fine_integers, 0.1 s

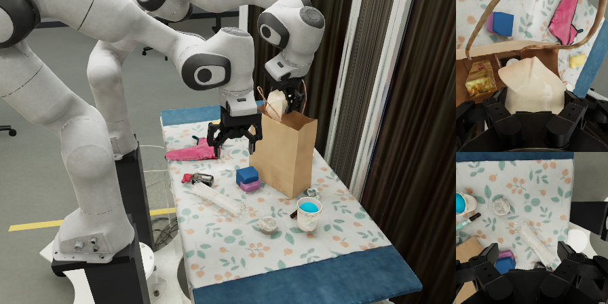R 371 -238 260, 0 0 -100, -100 -6 0, 85. L 567 -17 294, -5 42 -91, -38 83 40, 76. Camera 200 -1069 818, 15 82 -55, 98 -18 0
37070,-23785,25984,22838,-21572,-16,8489,56670,-1663,29419,-6057,29772,6665,7610

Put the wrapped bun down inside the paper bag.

37068,-23789,25975,22820,-21564,-13,8500,56669,-2242,26051,-6444,29780,6482,7625
